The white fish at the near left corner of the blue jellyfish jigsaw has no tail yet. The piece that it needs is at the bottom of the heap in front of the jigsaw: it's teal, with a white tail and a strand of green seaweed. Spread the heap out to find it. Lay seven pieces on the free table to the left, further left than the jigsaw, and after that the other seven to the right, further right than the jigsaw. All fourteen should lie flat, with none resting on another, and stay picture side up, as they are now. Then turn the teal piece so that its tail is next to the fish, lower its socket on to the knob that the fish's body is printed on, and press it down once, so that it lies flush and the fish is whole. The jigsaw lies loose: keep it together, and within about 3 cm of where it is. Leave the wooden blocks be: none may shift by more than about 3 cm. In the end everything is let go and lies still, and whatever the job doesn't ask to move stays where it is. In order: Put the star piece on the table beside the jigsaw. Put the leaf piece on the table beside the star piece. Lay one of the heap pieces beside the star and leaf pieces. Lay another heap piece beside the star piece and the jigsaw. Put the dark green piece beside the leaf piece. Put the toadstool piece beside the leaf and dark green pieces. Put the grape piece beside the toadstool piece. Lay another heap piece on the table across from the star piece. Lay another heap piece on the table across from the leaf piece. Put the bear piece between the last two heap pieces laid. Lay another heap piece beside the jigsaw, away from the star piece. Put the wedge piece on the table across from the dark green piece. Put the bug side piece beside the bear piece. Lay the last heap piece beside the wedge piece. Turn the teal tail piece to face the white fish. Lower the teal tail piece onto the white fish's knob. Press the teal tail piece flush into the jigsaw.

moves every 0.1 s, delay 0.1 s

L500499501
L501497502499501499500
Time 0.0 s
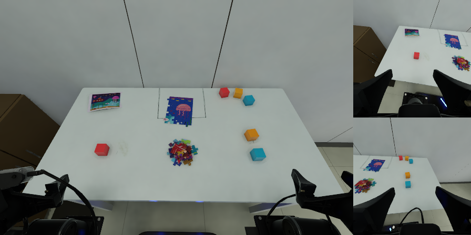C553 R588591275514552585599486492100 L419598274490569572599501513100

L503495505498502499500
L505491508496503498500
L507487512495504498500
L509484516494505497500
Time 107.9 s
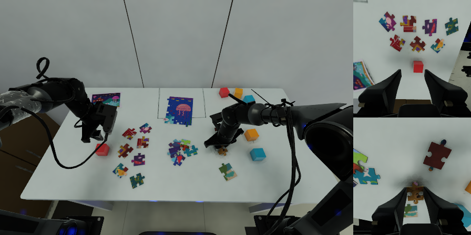C553 R550649320500600498594500535039 L433624325498600499501500400056

R508503510502502502500
R507502509502502502500
R504501508502501502500
R501502507
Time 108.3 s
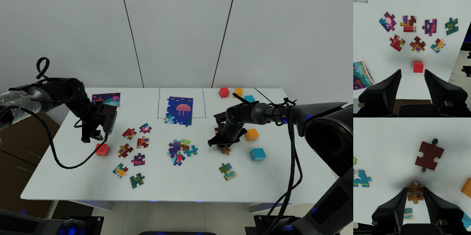C553 R554650321501600498594500534039 L433624325498600499501500400056

R499504506
R499505506
R498504506502501502500
R498501506502501502500
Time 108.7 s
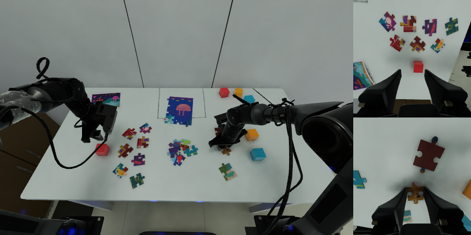C553 R554652322500600498594500535039 L433624325498600499501500400056

R498501506502502502500
R498501506502502502500
R498501506502502502500
R498500506502502502500
R498501506502502502500
R498501506502501502500
R498500506
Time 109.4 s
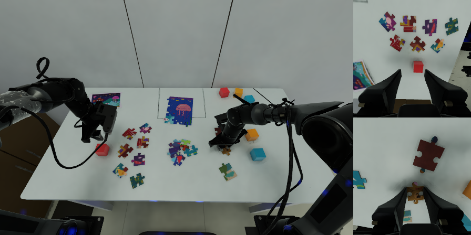C553 R554652322500600498594501534039 L433624325498600499501500400056

R498500506
R498500506
R497494505502501501527
R495488505502501501527
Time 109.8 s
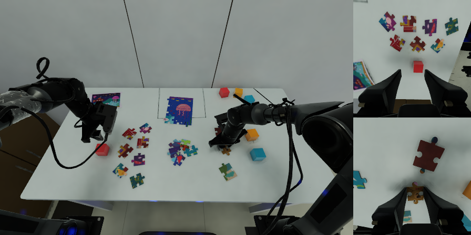C553 R554652322500600498594501534049 L433624325498600499501500400056

R482482502502502501516
R469476500502503501500
R466474500502503501500
R462478500502502501500
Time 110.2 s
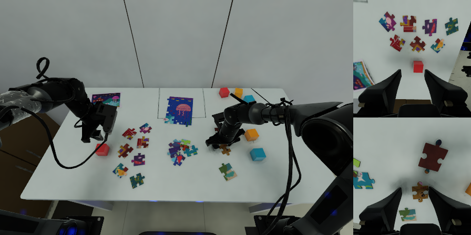C553 R548649321499600498595501531065 L433624325498600499501500400056

R460483499
R462486499502502501500
R461490497
R459493496501502500500
